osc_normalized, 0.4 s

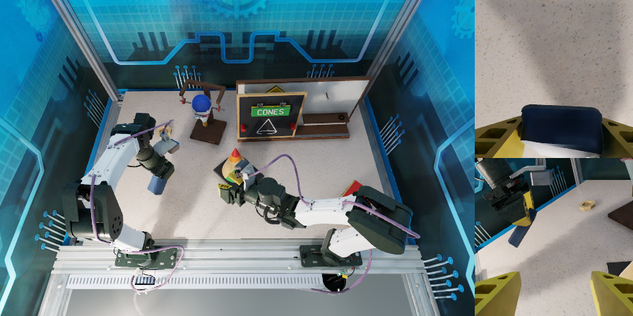R 206 36 172, 54 82 -22, 75 -58 -31, 54. L 271 264 130, 6 -14 -99, -57 -82 8, 51. Camera -158 -4 961, 50 0 -87, -1 -100 -1

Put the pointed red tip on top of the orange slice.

[-0.012, 0.309, -0.092, 0.092, 0.062, -0.040, -0.18, 0.183, -0.162, 0.252, -0.462, 0.009, 0.386, 0.04]
